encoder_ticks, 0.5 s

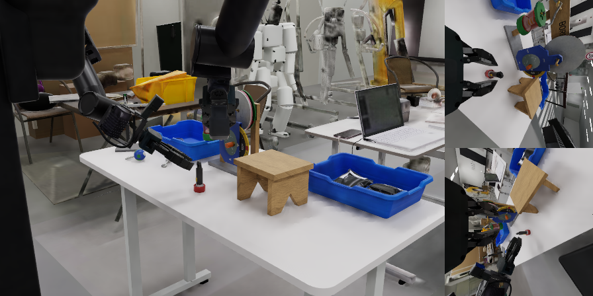R joints -96 -74 146 -125 118 4 14, 348 -165 242, 50 58 -64, -76 66 0, 39. L joints -44 30 -117 -87 64 -21 44, 347 -21 91, 68 -45 -58, -52 -85 4, 43. Camera -436 -1059 540, 64 71 -30, 75 -67 -1
959,1208,3711,624,3393,2091,2210,39,1551,2388,712,1053,2780,1806,2547,43

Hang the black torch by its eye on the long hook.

959,1208,3711,624,3393,2091,2210,40,1564,2368,699,1102,2749,1797,2534,44
